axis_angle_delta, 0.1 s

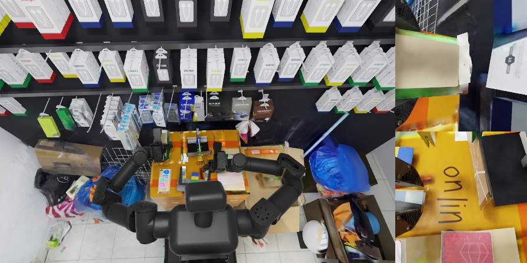R 333 -50 25, 11 25 -96, -5 -96 -26, 35. L 504 243 51, 61 4 -79, 6 -100 0, 95. Camera -81 25 1275, 48 -1 -88, -1 -100 0

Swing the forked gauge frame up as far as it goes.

right position: 0.0 0.0 0.0; gripper: 2.9
left position: 0.9 0.4 0.2; rotation: 0.07 -0.88 0.47 0.8; gripper: 5.4
